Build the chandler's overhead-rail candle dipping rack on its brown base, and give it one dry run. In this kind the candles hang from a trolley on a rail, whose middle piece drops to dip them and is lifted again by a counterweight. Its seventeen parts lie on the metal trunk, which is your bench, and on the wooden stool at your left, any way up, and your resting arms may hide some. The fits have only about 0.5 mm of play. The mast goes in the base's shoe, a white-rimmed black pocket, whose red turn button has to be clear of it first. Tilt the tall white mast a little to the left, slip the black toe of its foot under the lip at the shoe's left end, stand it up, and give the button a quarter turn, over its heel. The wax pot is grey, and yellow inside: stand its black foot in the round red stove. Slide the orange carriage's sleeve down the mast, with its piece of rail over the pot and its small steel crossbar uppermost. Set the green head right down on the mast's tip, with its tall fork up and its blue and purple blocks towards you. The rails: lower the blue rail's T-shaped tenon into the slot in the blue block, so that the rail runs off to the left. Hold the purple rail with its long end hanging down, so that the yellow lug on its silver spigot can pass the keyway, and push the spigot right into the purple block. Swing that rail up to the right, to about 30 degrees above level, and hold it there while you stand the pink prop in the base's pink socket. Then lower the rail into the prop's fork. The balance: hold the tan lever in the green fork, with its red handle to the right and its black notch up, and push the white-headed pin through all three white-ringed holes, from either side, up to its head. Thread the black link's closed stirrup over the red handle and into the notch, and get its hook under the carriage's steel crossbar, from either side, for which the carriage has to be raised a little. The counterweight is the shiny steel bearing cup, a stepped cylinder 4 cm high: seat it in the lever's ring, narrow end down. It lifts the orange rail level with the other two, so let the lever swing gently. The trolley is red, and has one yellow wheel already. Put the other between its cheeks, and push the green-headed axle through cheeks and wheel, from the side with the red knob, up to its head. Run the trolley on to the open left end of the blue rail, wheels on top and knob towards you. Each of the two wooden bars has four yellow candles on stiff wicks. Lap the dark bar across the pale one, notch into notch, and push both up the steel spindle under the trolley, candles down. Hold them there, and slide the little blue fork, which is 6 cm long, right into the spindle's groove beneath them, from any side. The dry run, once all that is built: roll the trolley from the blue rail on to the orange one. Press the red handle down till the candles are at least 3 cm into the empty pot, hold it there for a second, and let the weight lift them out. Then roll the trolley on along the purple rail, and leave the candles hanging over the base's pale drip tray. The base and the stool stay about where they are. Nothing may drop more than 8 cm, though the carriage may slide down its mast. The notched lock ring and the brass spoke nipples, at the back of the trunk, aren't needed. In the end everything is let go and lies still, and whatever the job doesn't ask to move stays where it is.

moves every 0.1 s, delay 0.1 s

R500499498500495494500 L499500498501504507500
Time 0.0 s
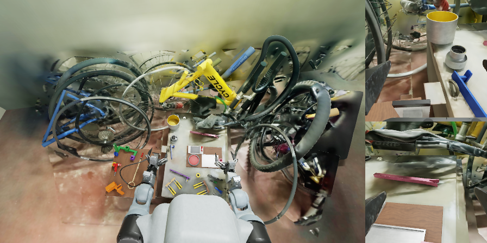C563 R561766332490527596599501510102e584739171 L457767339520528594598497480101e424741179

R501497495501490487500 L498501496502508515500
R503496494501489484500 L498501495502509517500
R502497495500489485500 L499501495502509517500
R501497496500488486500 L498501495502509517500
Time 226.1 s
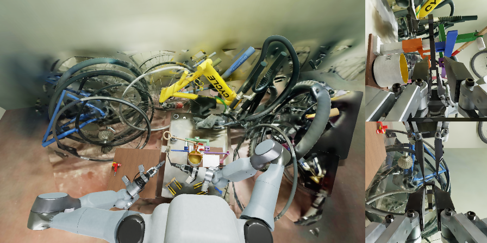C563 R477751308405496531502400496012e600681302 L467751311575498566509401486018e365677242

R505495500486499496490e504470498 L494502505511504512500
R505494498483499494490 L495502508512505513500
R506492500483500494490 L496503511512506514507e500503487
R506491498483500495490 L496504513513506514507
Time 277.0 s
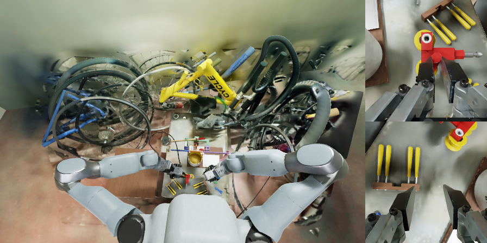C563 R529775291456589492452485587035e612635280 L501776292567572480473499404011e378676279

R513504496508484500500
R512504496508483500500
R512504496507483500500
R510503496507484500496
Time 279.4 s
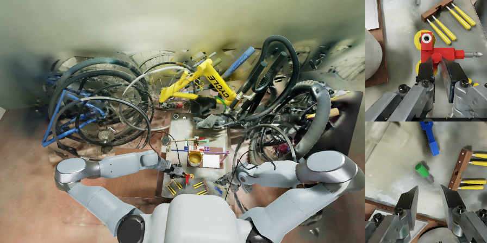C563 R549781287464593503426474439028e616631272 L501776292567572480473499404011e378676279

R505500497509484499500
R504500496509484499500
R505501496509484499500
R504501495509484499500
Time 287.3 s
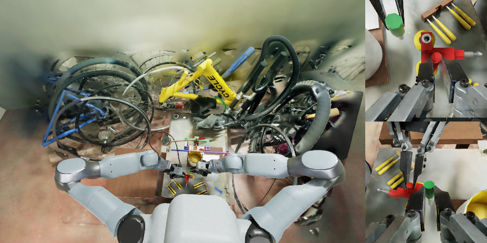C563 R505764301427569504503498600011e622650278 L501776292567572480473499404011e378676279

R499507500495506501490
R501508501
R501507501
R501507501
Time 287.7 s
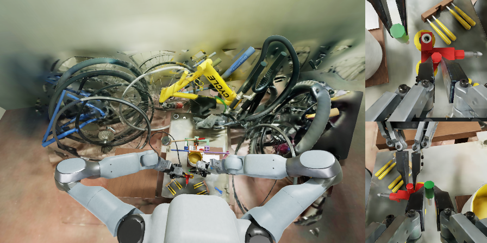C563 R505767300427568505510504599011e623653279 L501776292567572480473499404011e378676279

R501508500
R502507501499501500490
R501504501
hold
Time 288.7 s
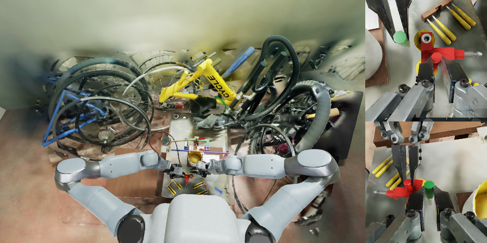C563 R505769300427568505511505599011e622654280 L501776292567572480473499404011e378676279

R500499495
R500499497
R500499498
R500499500
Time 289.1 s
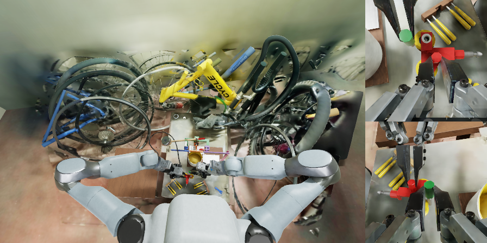C563 R505769299427568505511505599011e623654280 L501776292567572480473499404011e378676279

R500498501
R499495501
R498492500
R497488498
R496486497
R497490495501500502490
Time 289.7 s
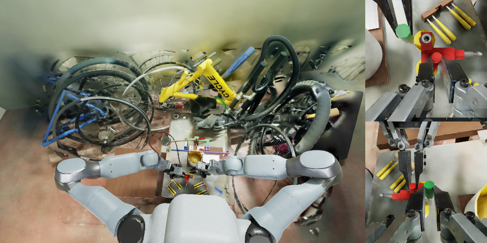C563 R505766299427568505511505599011e623653278 L501776292567572480473499404011e378676279

R498494493
R500498493
R500499493
R501500493501500501490
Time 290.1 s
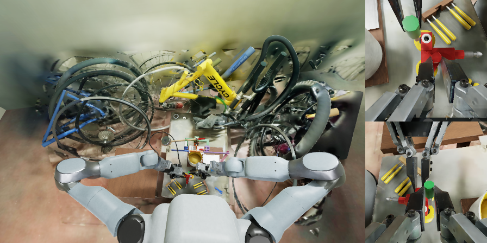C563 R504764297426567505511505599011e624652277 L501776292567572480473499404011e378676279

R500501491
R500501492
R499500495
R500499498
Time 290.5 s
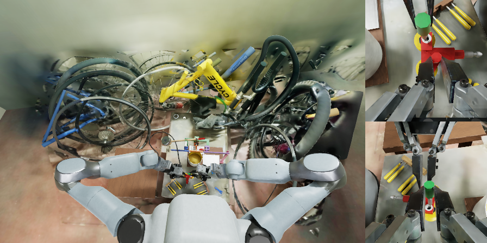C563 R504764295426567506511504599011e625653276 L501776292567572480473499404011e378676279

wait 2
R499500499500500500509
R499501499500499499500
R500502499
R500502499499500499500
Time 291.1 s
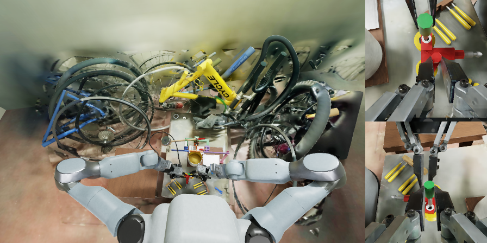C563 R504764294426567506511504599012e625653276 L501776292567572480473499404011e378676279

R501504500
R502505500
R502505500
R502506500
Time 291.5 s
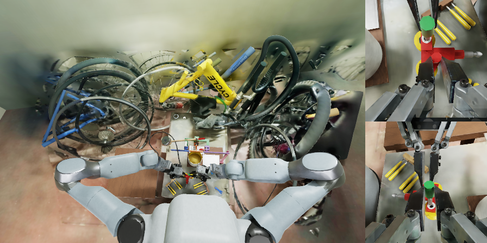C563 R504766294426567505511505599012e624653277 L501776292567572480473499404011e378676279

R502506500
R502506500
R502506500
R502506500
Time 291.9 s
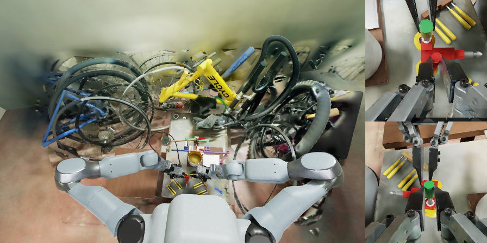C563 R505768294426567505511505599012e624654277 L501776292567572480473499404011e378676279

R502506499
R502506499
R502506499
R502506500
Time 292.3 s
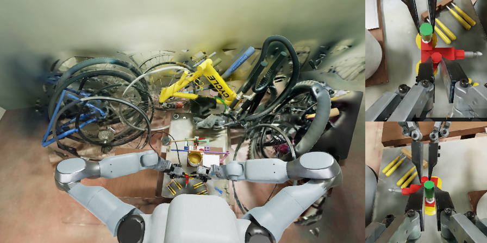C563 R505770294426567505511504599012e624655278 L501776292567572480473499404011e378676279

R502506499
R502506499
R501505500
R501503500
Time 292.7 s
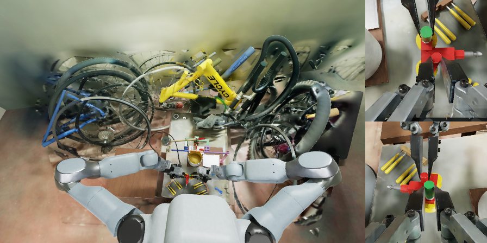C563 R506772294426567505511505599012e624656278 L501776292567572480473499404011e378676279

hold
hold
hold
R500500500500499499514
R500500500500500499507
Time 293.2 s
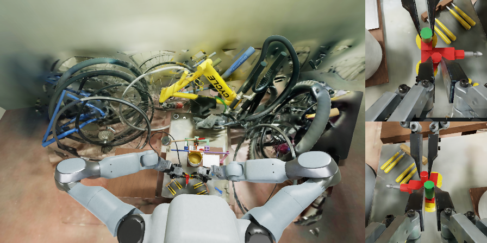C563 R506772294426568505511505599013e624657279 L501776292567572480473499404011e378676279

hold
hold
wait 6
R506494499
R513487499
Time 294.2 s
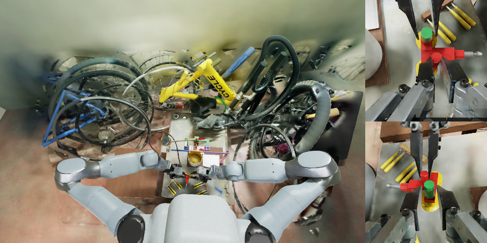C563 R506772294427568505511505599019e624656278 L501776292567572480473499404011e378676279

R516486499501498500500
R515488499502497500500
R513494499503492499500 L499499502
R511499499504488497500 L498498503502500499491
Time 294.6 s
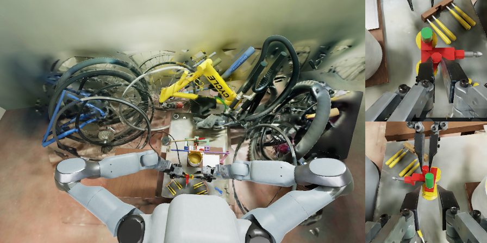C563 R512767293427568503507503600019e628652271 L501776292567572480473499404011e378676278

R510503502506485495500 L495495506505498497491
R508503501506483495500 L492493506507496496491
R507503501506482495500 L487490507510495495491
R506504502506482495500 L484487508512494493491
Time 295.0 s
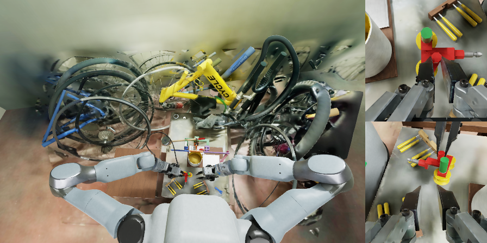C563 R516767291432573490480495598019e624647274 L498774296571570491477511403011e373676268

R505504501506482496500 L482485509514493492491
R504504501506482496500e486494514 L481485508514493491491
R504504501506483495500 L481484509515493491491
R503504501506483496500 L480485510515493492491
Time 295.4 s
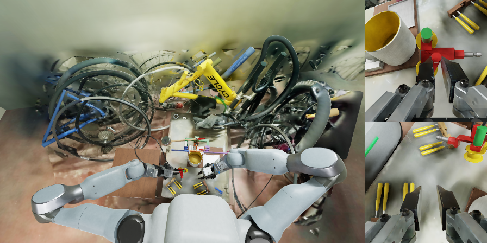C563 R517769291440578481458490590019e618644280 L491768300578562511487532406011e366677248

R503504500506482496500 L481485509515494492491
R504505501507482495500 L481485511515494493491
R504505500507482495500 L481486511515493494491
R504504500506482495500 L482486511516492495491
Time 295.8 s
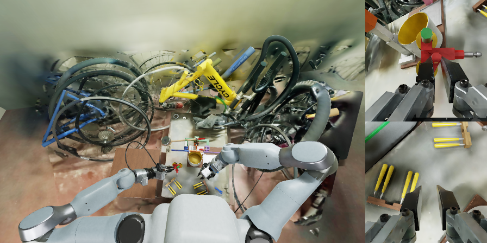C563 R519771290451583474435485575019e610641285 L483761305582548531499555416011e365678229

R505505500506482495500 L483486509516492496491
R505506500507483495500 L484485509517493497491
R506506499506483495500 L484486509517493498491e505505472
R506505498505482495500 L485488508516492499491e505506474
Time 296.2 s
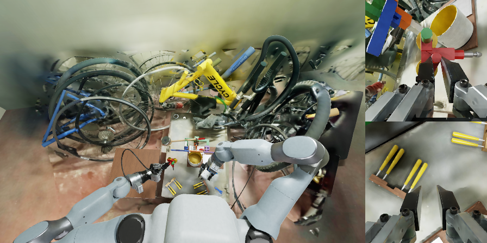C563 R521773289466590471415485551019e601637290 L475754311579532552511577437011e366678215

R506505499505482495500 L486487509516492500491
R506505500505482495500 L488487508515493501491
R506506499505482495504e483499509 L490488508515493502491
R506506499504482495500e484501509 L491489508515492503491
